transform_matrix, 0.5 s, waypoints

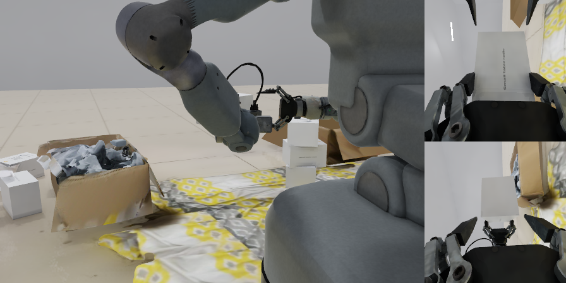R 399 155 356, 12 99 0, 0 0 -100, 101. L 382 245 358, 98 -18 0, 0 -1 -100, 86. Camera -746 537 554, 95 -20 -25, -20 -98 0
right matrix: 0.993 0.004 0.119 0.399 -0.119 0.000 0.993 0.155 0.004 -1.000 0.001 0.356; gripper: 0.101
left matrix: -0.178 0.000 0.984 0.382 -0.984 -0.006 -0.178 0.245 0.006 -1.000 0.001 0.358; gripper: 0.086

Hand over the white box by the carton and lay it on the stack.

right matrix: 0.993 0.005 0.122 0.404 -0.122 0.002 0.993 0.185 0.004 -1.000 0.003 0.356
left matrix: -0.175 0.000 0.984 0.382 -0.984 -0.007 -0.175 0.245 0.007 -1.000 0.001 0.357; gripper: 0.064
